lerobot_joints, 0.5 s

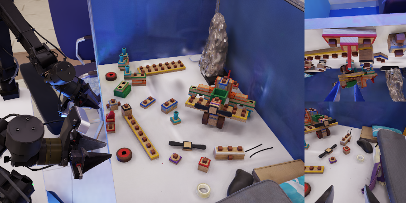R joints -44 27 32 -28 -38 -21, 236 -368 237, 94 -4 -34, 0 -99 10, 38. L joints -58 102 64 -14 -33 148, 292 -30 102, 68 -20 -70, 28 96 0, 19. Camera 161 -819 740, 31 71 -63, 92 -40 0
{"right_j1.pos": -44.2, "right_j2.pos": 26.9, "right_j3.pos": 32.2, "right_j4.pos": -28.2, "right_j5.pos": -37.5, "right_j6.pos": -20.7, "right_grip.pos": 44, "left_j1.pos": -58.1, "left_j2.pos": 101.7, "left_j3.pos": 64.1, "left_j4.pos": -14.4, "left_j5.pos": -33.5, "left_j6.pos": 148.2, "left_grip.pos": 22}

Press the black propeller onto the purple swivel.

{"right_j1.pos": -7.3, "right_j2.pos": 43.2, "right_j3.pos": 31.0, "right_j4.pos": -13.1, "right_j5.pos": 3.9, "right_j6.pos": -1.1, "right_grip.pos": 43, "left_j1.pos": -58.1, "left_j2.pos": 101.8, "left_j3.pos": 64.1, "left_j4.pos": -14.4, "left_j5.pos": -33.5, "left_j6.pos": 148.2, "left_grip.pos": 23}
